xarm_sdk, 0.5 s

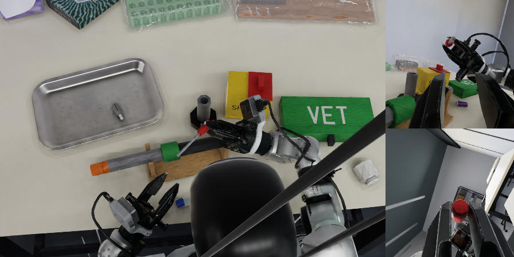R 296 1 188, 22 90 38, 31 31 -90, 14. L 202 87 149, 62 -68 38, -77 -60 19, 29. Camera -104 74 908, 48 -5 -87, -11 -99 0
right.set_servo_cartesian([296.1, 0.8, 188.3, -66.9, -12.1, -19.1])
right.set_gripper_position(152)
left.set_servo_cartesian([201.5, 87.1, 148.6, 26.5, -64.5, 103.6])
left.set_gripper_position(304)

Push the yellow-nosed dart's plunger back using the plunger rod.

right.set_servo_cartesian([296.1, 0.8, 188.1, -66.9, -12.1, -19.1])
right.set_gripper_position(0)
left.set_servo_cartesian([195.0, 112.6, 127.7, 26.3, -84.3, 94.3])
left.set_gripper_position(392)
